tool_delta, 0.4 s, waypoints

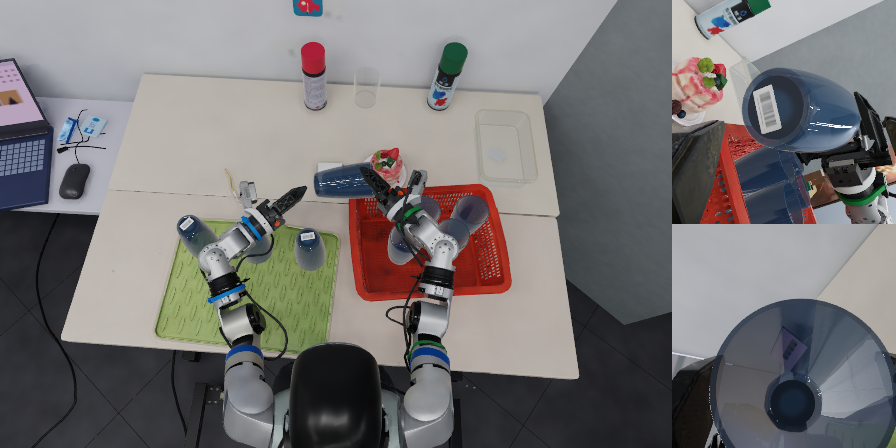R 71 795 447, -64 2 77, 23 96 17, 76. L -74 805 415, 75 -3 66, 24 -92 -31, 81. Camera 1015, 0 92 39, 100 0 0

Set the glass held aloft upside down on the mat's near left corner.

R496489510511510519484 L511507512495510479501
